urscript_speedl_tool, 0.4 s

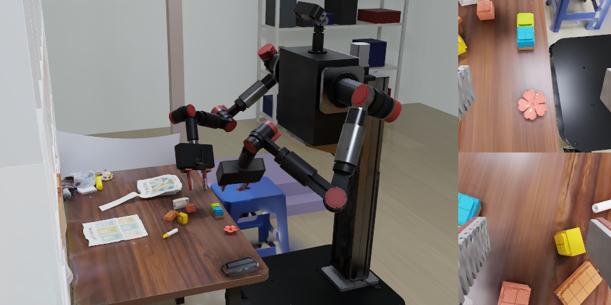R -113 783 1778, 12 82 -56, -82 -24 -52, 53. L 16 721 1640, -17 73 66, 97 0 25, 69. Camera 904, 0 34 94, 100 0 0

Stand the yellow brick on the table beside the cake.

speedl(in_tool([-0.057, 0.016, 0.073, -0.12, -0.45, -1.09]), a=5) # right
rq_move(61) # right
speedl(in_tool([0.000, 0.000, 0.000, 0.00, 0.00, 0.00]), a=5) # left
rq_move(5) # left
